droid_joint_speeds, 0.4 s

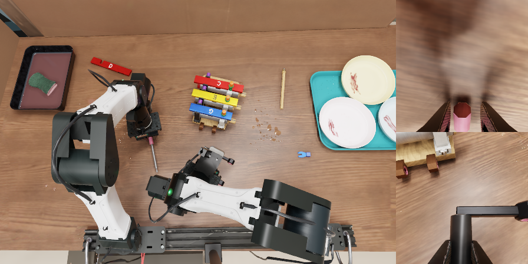R joints 72 116 73 -57 44 106, 213 18 65, 62 -34 -71, -49 -87 -1, 17. L joints -4 118 75 -57 4 -18, 316 214 14, -20 -6 -98, 23 -97 1, 25. Camera 63 38 795, 33 2 -95, -2 -100 -3

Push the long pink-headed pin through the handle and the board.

[0.00, 0.00, 0.00, 0.00, 0.00, 0.00, 1.00, 0.00, -0.02, -0.02, 0.01, 0.03, 0.00, 1.00]
